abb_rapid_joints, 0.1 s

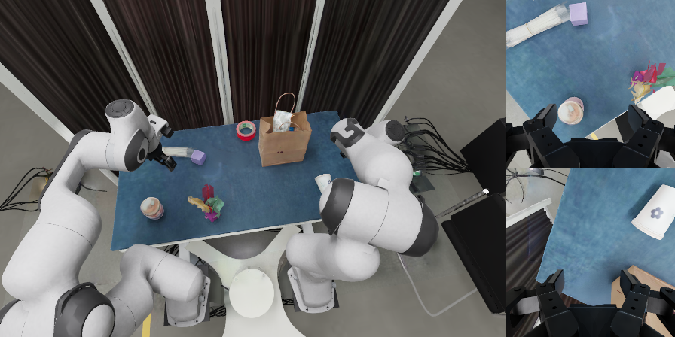R joints -16 -10 -12 -150 29 156 50, 443 -469 219, 39 5 -92, -50 85 -17, 65. L joints -26 -41 26 -146 18 112 -24, 373 275 349, 7 0 -100, -54 -84 -4, 82. Camera -133 -22 1202, 47 -3 -88, -9 -100 -2
T_ROB_R: MoveAbsJ [-16.4,-10.4,-12.2,-150.0,28.9,156.3,49.6], vmax, fine, tool0;
T_ROB_R: g_MoveTo 65.2;
T_ROB_L: MoveAbsJ [-26.4,-40.6,25.8,-146.1,17.8,111.8,-23.5], vmax, fine, tool0;
T_ROB_L: g_MoveTo 82.1;

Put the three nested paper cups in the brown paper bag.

T_ROB_R: MoveAbsJ [-14.6,-8.1,-12.4,-150.7,33.8,159.6,48.0], vmax, fine, tool0;
T_ROB_R: g_MoveTo 65.4;
T_ROB_L: MoveAbsJ [-22.9,-43.6,27.5,-146.0,20.7,108.3,-19.1], vmax, fine, tool0;
T_ROB_L: g_MoveTo 82.3;
